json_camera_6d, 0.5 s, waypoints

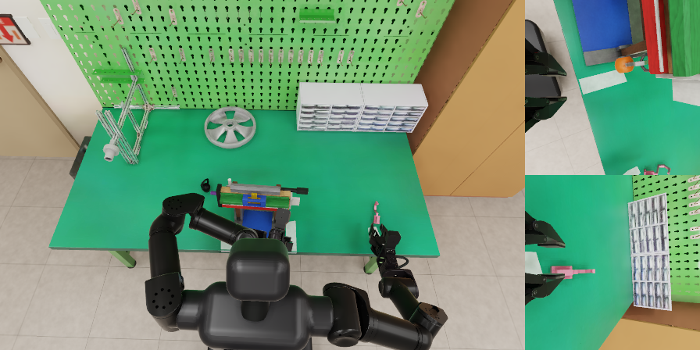R 519 236 1460, 7 -61 79, 99 10 0, 36. L 90 277 1292, 25 17 95, 94 18 -28, 29. Camera 1428, 0 -54 -84
{"right": {"position": [0.519, 0.236, 1.460], "rotation": [0.077, -0.783, -0.618, 0.995, 0.101, -0.005], "gripper": 0.036}, "left": {"position": [0.090, 0.277, 1.292], "rotation": [0.220, -0.969, 0.109, 0.942, 0.181, -0.283], "gripper": 0.029}}

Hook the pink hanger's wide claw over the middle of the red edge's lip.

{"right": {"position": [0.536, 0.236, 1.461], "rotation": [0.032, -0.792, -0.609, 0.994, 0.089, -0.062], "gripper": 0.035}, "left": {"position": [0.091, 0.278, 1.292], "rotation": [0.218, -0.969, 0.114, 0.942, 0.178, -0.285], "gripper": 0.029}}
